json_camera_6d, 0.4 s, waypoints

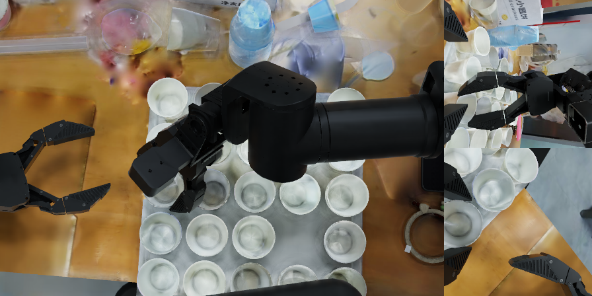R -97 66 1000, -35 47 81, -67 -73 14, 67. L -186 16 966, 92 -25 29, 31 93 -17, 85. Camera 1060, 0 -18 -98
{"right": {"position": [-0.097, 0.066, 1.000], "rotation": [-0.658, 0.492, -0.570, -0.668, -0.730, 0.142], "gripper": 0.067}, "left": {"position": [-0.186, 0.016, 0.966], "rotation": [0.230, -0.251, -0.940, 0.313, 0.934, -0.173], "gripper": 0.085}}

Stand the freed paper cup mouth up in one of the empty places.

{"right": {"position": [-0.097, 0.066, 1.001], "rotation": [-0.657, 0.493, -0.570, -0.669, -0.730, 0.140], "gripper": 0.082}, "left": {"position": [-0.186, 0.016, 0.966], "rotation": [0.229, -0.250, -0.941, 0.312, 0.934, -0.172], "gripper": 0.086}}
